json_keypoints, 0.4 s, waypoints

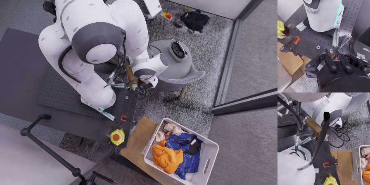R 129 119 160, -49 -28 -82, -47 88 -3, 34. Camera 266 -134 1094, -7 24 -97, 96 26 0
{"arm": {"points": [188.1, 153.3, 258.7, 141.7, 95.0, 160.8, 116.4, 143.2, 159.3]}}

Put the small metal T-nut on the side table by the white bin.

{"arm": {"points": [182.8, 154.0, 258.6, 134.8, 98.4, 160.0, 109.6, 146.2, 160.1]}}
